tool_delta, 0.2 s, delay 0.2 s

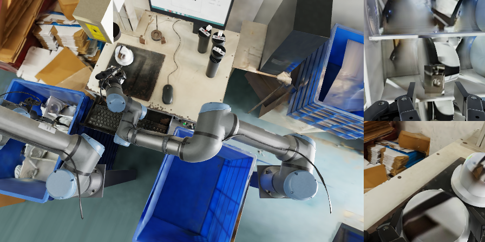R -384 914 499, -34 54 77, 89 -7 44, 79. L -851 1146 281, 19 98 -4, 96 -20 -19, 50. Camera 979, 0 97 24, 100 0 0

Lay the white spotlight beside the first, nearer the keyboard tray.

R498500502500500500460 L500501500500500500499
